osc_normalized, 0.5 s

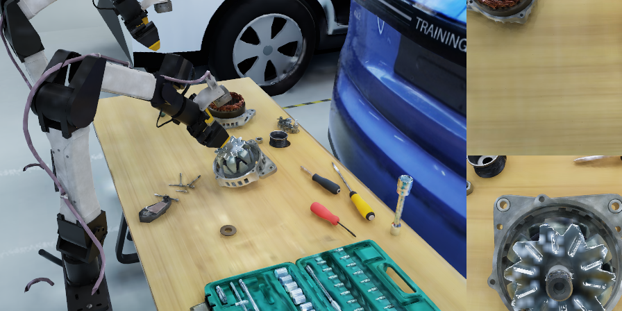R 366 18 166, 75 15 -64, 11 -99 -10, 93. L 270 272 321, 49 0 -87, 0 -100 0, 94. Camera 27 -1041 759, 29 80 -52, 94 -34 0

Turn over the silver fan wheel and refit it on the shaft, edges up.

[0.050, 0.018, -0.124, -0.025, 0.023, -0.013, -0.99, 0.000, 0.000, 0.000, 0.000, 0.000, 0.000, -1.00]
